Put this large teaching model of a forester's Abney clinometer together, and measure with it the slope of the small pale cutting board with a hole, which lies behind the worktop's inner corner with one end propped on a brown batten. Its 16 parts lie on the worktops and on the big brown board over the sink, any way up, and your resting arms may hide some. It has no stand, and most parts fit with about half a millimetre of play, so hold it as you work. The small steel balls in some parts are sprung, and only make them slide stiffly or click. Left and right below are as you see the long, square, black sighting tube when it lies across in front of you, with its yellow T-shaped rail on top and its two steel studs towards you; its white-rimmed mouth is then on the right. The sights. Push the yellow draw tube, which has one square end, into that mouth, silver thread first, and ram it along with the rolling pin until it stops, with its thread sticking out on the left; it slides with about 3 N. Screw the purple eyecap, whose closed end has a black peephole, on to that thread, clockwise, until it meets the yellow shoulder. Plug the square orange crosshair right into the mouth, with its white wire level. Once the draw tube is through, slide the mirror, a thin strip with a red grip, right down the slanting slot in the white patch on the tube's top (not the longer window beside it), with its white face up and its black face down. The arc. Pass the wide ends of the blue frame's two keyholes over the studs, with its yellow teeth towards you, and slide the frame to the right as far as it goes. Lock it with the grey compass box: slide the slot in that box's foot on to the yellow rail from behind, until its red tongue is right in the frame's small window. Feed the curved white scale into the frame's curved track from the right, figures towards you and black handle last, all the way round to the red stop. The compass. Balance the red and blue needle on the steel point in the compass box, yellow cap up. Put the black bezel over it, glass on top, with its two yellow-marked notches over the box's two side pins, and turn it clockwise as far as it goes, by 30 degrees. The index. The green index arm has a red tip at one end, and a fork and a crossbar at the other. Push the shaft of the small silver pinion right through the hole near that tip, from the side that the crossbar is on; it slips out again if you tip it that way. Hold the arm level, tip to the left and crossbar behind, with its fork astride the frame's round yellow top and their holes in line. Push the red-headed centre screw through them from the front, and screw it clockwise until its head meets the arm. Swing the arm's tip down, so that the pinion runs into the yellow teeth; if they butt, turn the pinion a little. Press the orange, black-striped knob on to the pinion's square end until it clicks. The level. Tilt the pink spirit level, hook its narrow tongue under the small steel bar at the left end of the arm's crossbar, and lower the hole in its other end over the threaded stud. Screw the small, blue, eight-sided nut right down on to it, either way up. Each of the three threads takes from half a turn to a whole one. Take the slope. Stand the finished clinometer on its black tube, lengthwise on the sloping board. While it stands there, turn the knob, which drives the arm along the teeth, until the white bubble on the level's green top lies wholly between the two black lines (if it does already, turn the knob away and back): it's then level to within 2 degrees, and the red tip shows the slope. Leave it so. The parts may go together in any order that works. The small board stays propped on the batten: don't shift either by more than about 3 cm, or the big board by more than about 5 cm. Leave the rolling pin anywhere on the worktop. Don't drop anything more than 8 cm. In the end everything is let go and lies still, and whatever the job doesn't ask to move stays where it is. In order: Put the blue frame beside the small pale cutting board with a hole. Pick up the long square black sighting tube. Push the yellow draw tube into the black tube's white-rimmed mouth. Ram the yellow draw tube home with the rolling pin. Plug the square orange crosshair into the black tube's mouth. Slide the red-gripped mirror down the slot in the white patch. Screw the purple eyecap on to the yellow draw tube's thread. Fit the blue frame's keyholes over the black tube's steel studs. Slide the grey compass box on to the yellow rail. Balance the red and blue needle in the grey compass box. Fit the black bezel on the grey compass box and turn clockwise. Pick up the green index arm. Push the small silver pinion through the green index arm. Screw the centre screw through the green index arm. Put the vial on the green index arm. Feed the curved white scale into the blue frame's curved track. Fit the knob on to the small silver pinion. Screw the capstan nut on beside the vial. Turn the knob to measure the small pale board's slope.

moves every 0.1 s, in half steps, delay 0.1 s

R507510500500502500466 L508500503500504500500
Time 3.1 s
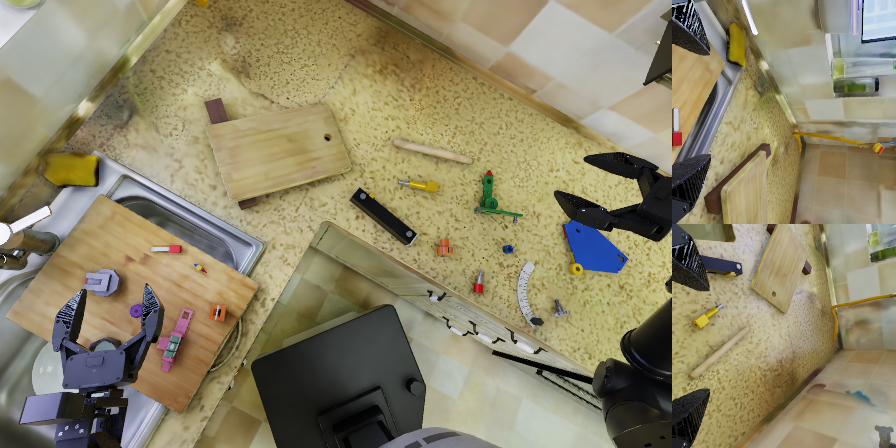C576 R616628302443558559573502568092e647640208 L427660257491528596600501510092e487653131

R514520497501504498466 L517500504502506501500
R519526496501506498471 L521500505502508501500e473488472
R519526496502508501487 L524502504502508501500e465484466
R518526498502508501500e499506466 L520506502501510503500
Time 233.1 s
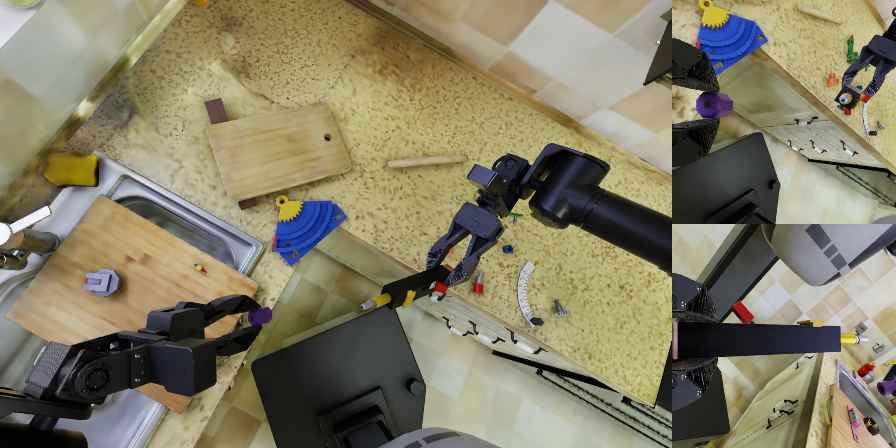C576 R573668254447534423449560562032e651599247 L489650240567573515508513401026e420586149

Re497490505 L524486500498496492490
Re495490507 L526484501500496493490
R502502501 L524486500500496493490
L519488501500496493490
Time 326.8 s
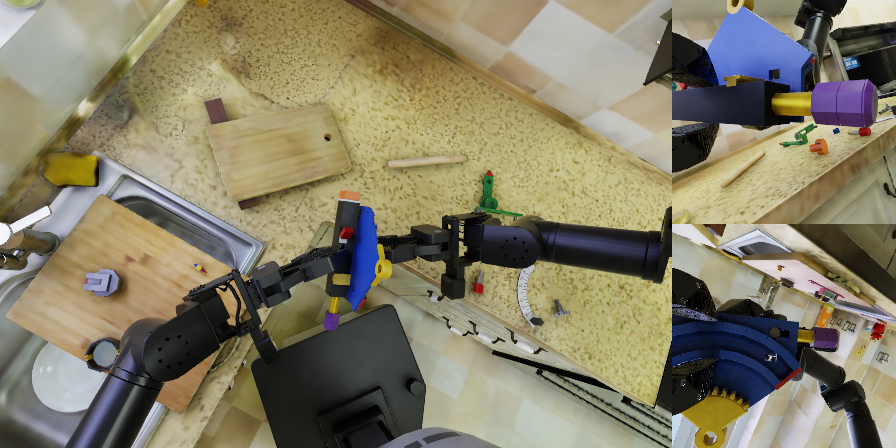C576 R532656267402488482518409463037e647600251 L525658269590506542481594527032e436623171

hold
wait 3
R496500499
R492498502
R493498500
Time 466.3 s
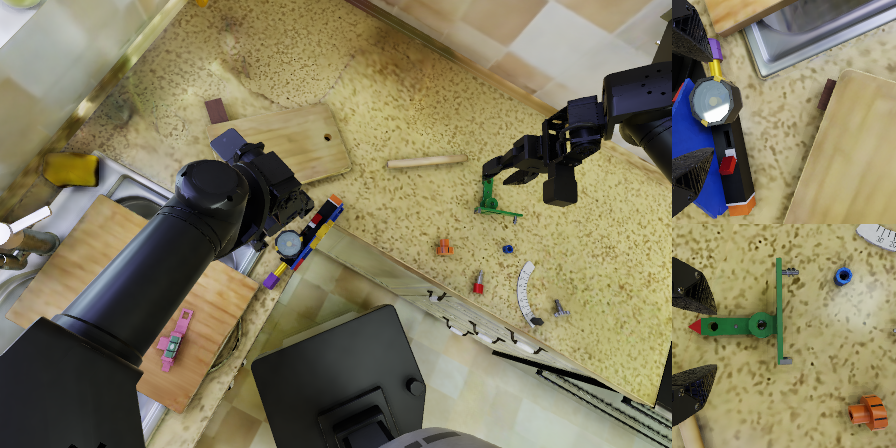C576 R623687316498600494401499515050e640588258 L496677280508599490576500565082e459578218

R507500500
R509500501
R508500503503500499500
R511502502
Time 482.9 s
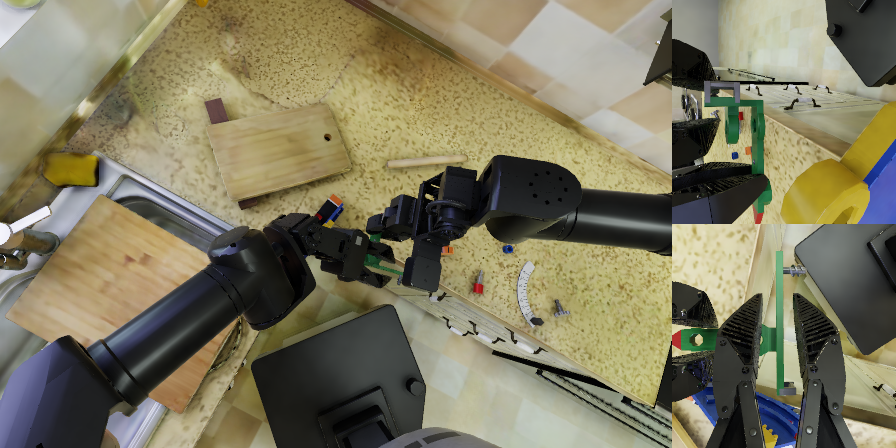C576 R545676280481598498405482525021e637589259 L551669260575564484526494596021e450594211

L498504499499500502483
L498502499499500502495
L498502499500500500495
L498502499500500500495
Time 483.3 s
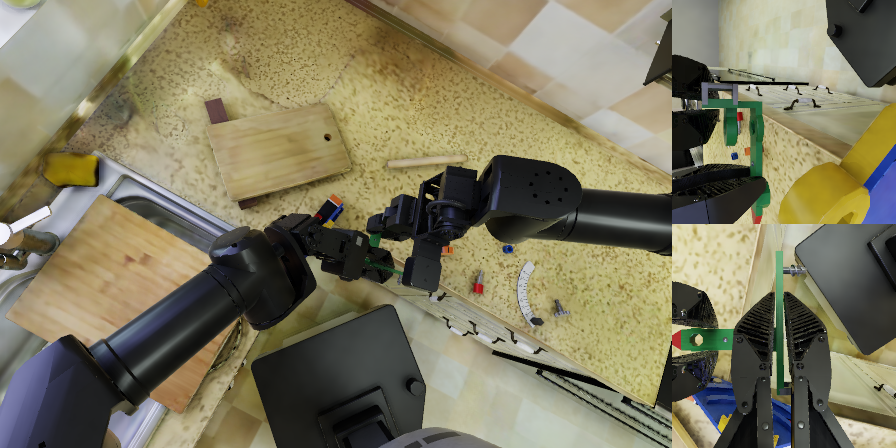C576 R545676280481598498405482525021e637589259 L551669260575564484526494596006e450594211

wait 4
R498500499499502502514
R498500499499502502514
R498500499502500501512
R502502501501500498505
R502502501
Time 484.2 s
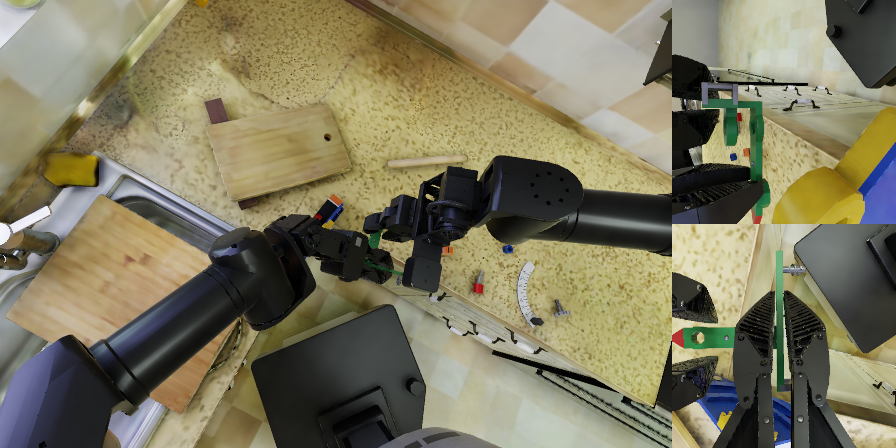C576 R544675280480598498405481525033e638589259 L551670260575564484526494596006e450594211

R502502501
hold
hold
R503490499
R506478499
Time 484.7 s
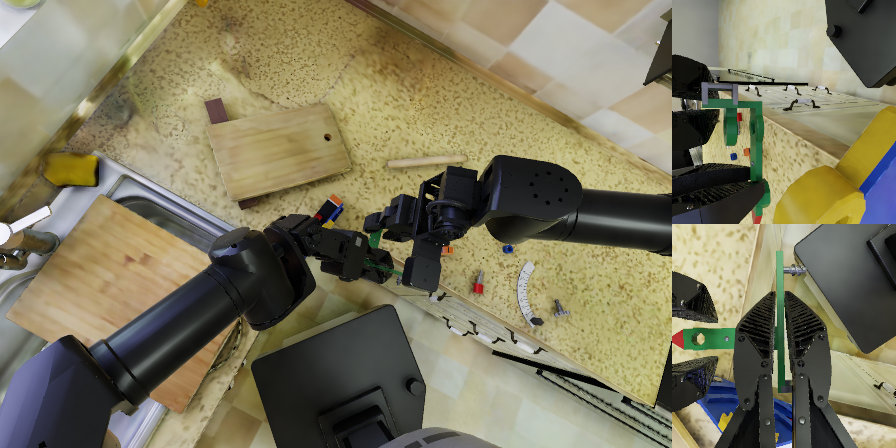C576 R545675280481598498405482525033e638589259 L551670260575564484526494596006e450594211

R505468503
R501476506
R505478503502500501508
R511474498502498501508
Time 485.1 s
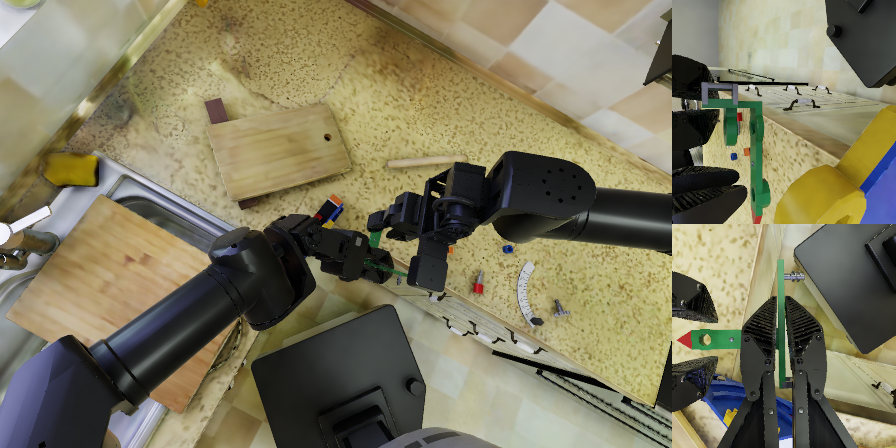C576 R546671280481598498405482526034e639587258 L551670260575564484526494596006e450594211

R513468499502498501506
R513468499
R512470501
R517480497503498499521
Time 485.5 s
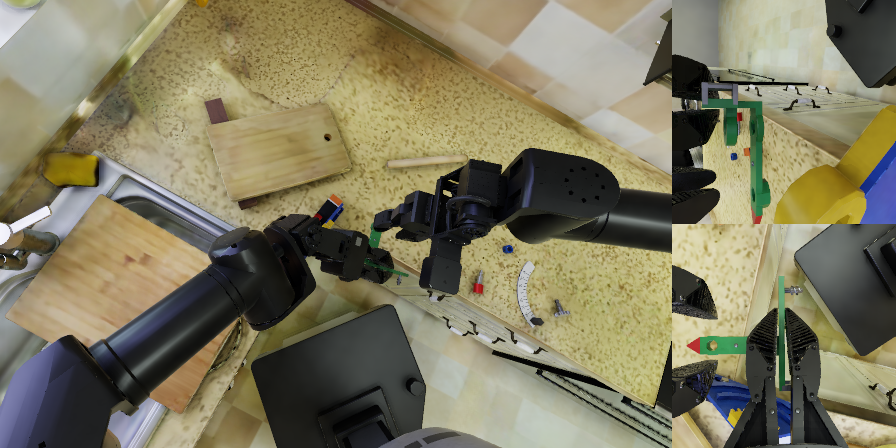C576 R549666279481598498405482525040e642585257 L551670260575564484526494596006e450594211

R521488490504496498521
R526494487504496498517
R528496488504496498507
R528496488504496498500
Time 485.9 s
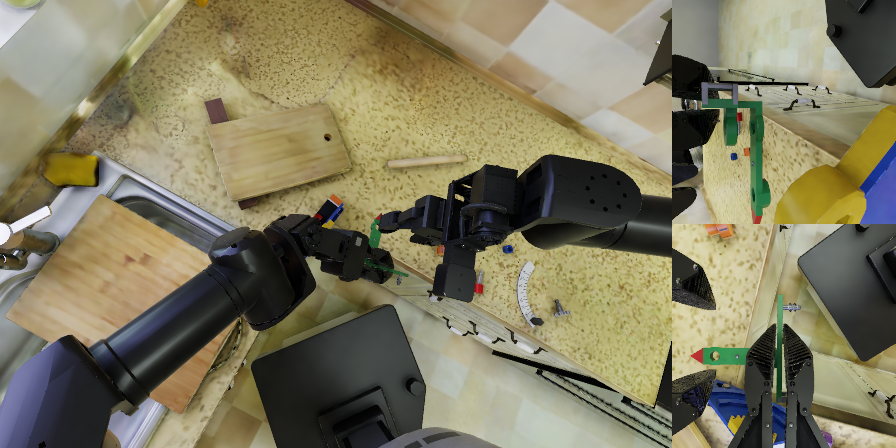C576 R553664277482598500404483523061e646584254 L551670260575564484526494596006e450594211

R527496489504496498500
R517496493
R517500493504496498500
R521504490504496498500
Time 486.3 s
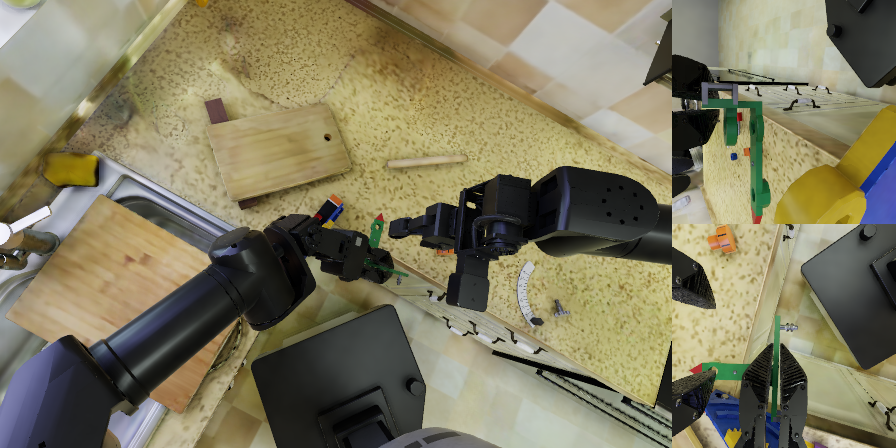C576 R557664275484599501403484520062e650584252 L551670260575564484526494596006e450594211

R528508488504496498500
R528508488504494498500
R526508487502494497500
R525508488502496497500
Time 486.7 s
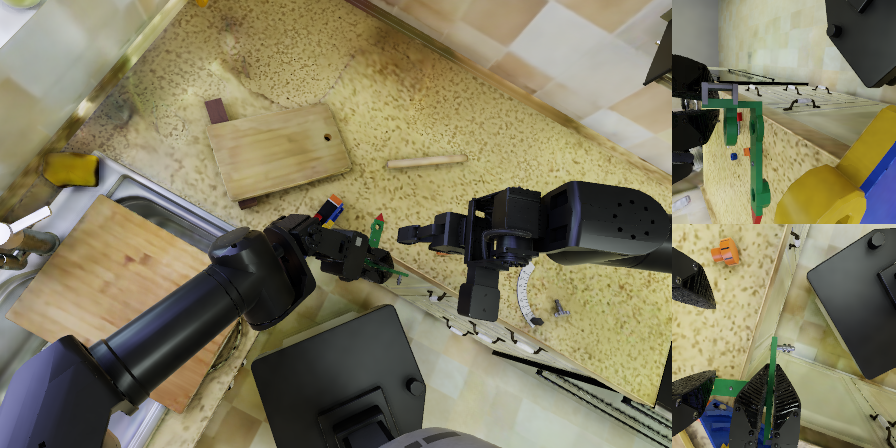C576 R562665273485599504402485516062e653584248 L551670260575564484526494596006e450594211

R528508488504496498500
R525508488504496498500
R524510490502496497500
R524512490502494497500
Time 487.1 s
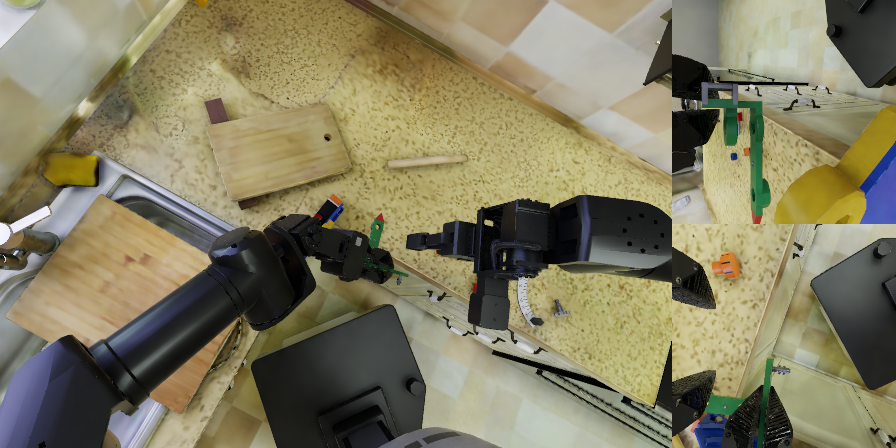C576 R567667271487599506402486513062e657584245 L551670260575564484526494596006e450594211

R528514490504494498500
R528514490504494498500
R528514490
R526512491501496498500
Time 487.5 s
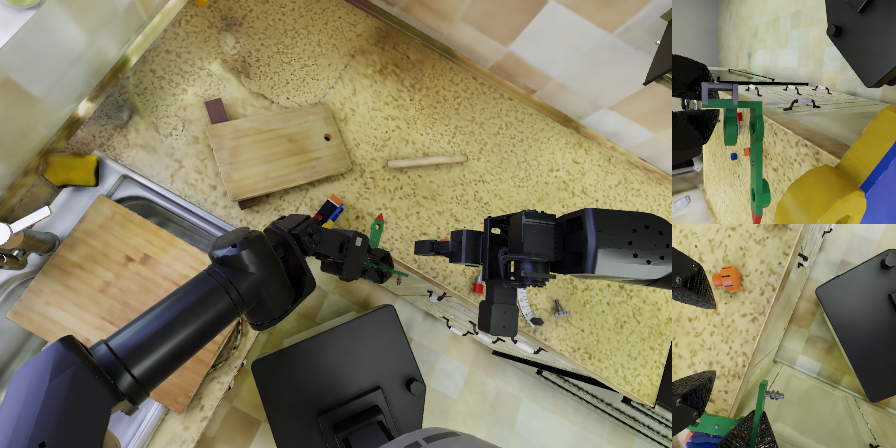C576 R573669270488599508401488509062e660584242 L551670260575564484526494596006e450594211

R527512492502494497500
R523512491504494498500
R522514493504496498500
R525514493501496498500
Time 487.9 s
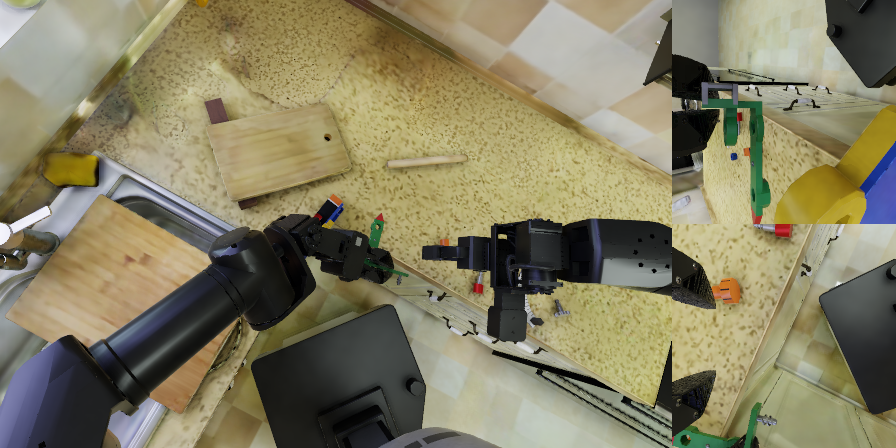C576 R577672268490599510401489505062e663584238 L551670260575564484526494596006e450594211

R526514494501494498500
R528516498502494497500
R528516498502494497500
R527516497
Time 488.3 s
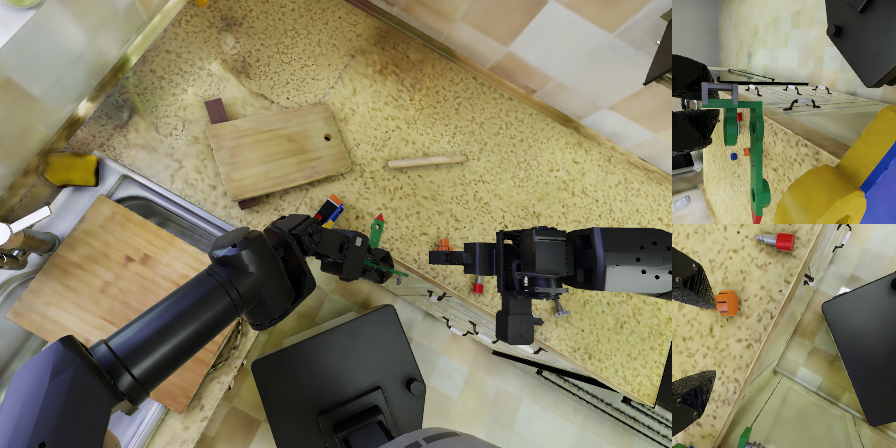C576 R583675267491599511400491500062e665584234 L551670260575564484526494596006e450594211

R528516498502496497500
R527514497
R525512495501496498500
R527512497501496498500
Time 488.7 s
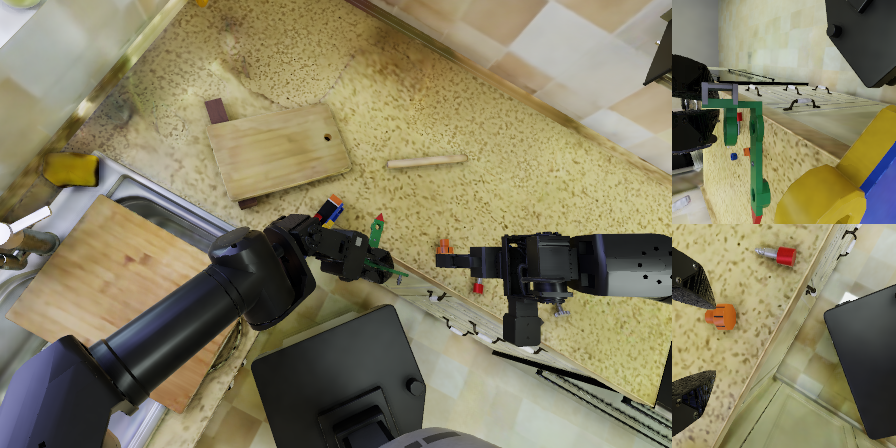C576 R587677267492599512400492497062e667584231 L551670260575564484526494596006e450594211

R528514498502496497500
R528514495504496498500
R529514493501496498500
R529514493501496498500
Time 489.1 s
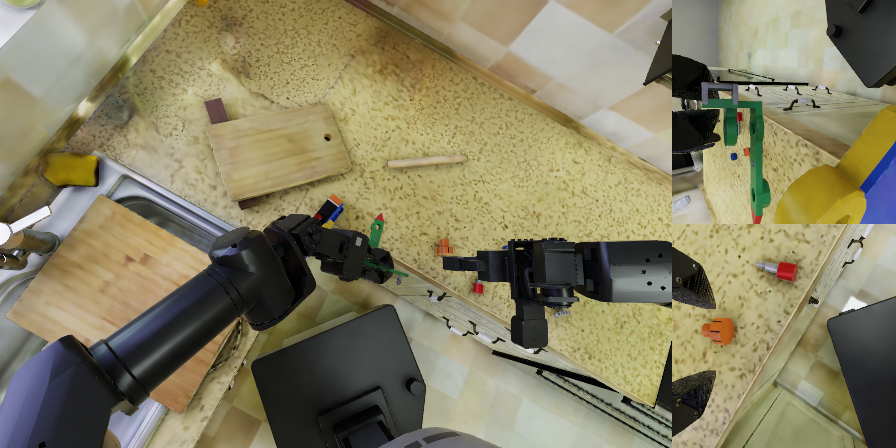C576 R593680266493599514400494494062e669584228 L551670260575564484526494596006e450594211

R528514498502496497500
R525512495
R525510493501496498500
R529508493
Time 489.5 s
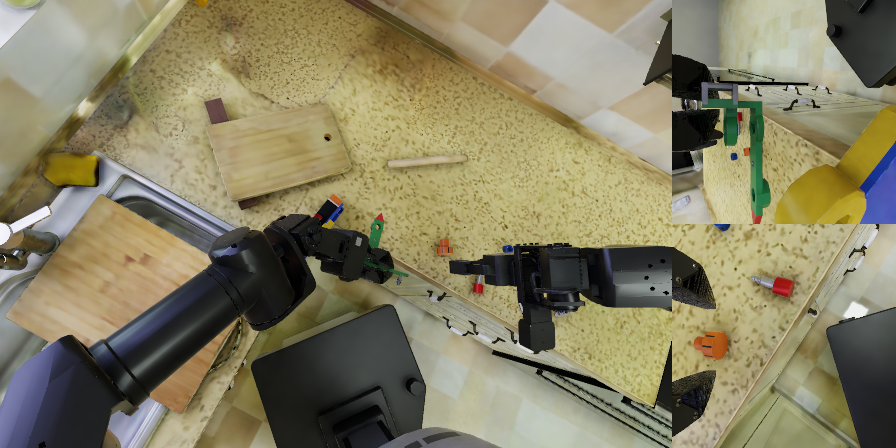C576 R598682265494599515400496491062e671584224 L551670260575564484526494596006e450594211

R530508492501498498500
R530506492504498498500
R530508489
R528508488501498498500
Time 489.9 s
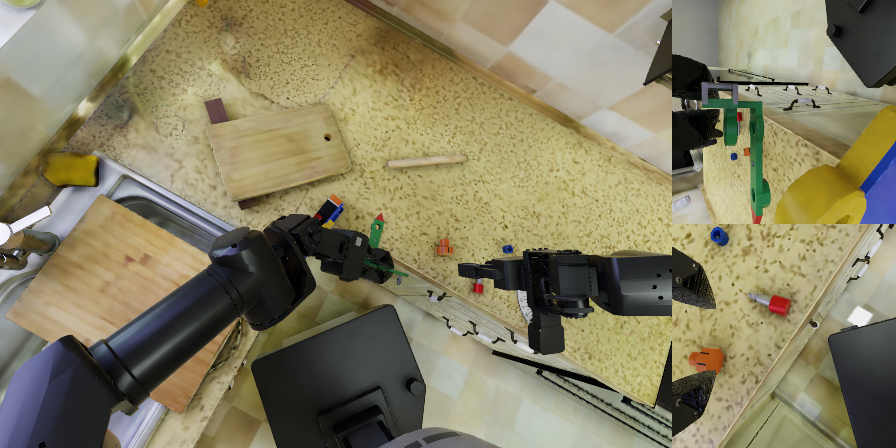C576 R603684264495598517401497489062e673583219 L551670260575564484526494596006e450594211

R528508490501496498500
R525506493
R526504491502500497500
R527502489
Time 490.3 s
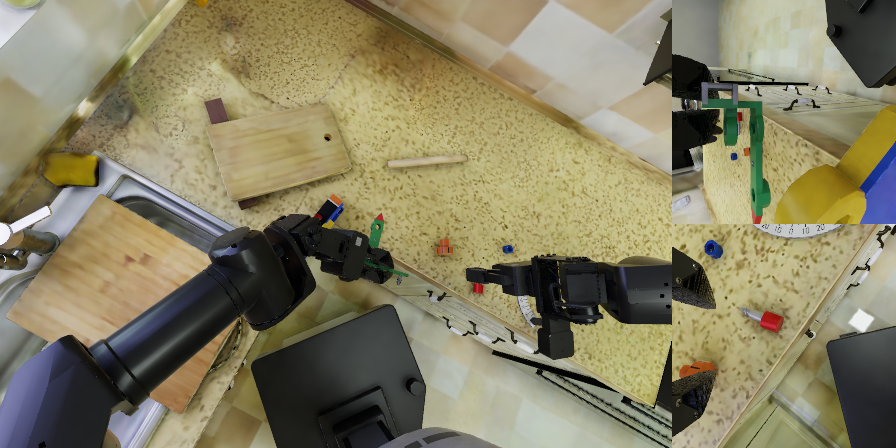C576 R608685263496598518401498487062e675582214 L551670260575564484526494596006e450594211

R527502485502498497500
R529502486
R529502486
R531500487502500497500
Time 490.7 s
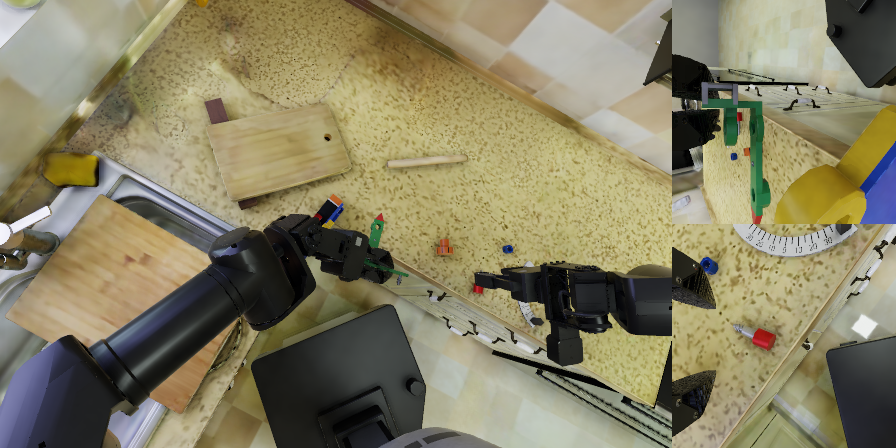C576 R614685260497598519401500487062e676581209 L551670260575564484526494596006e450594211

R530500489
R524500487e504482481
R524500487501498498500e504482481
R528500488502498497500
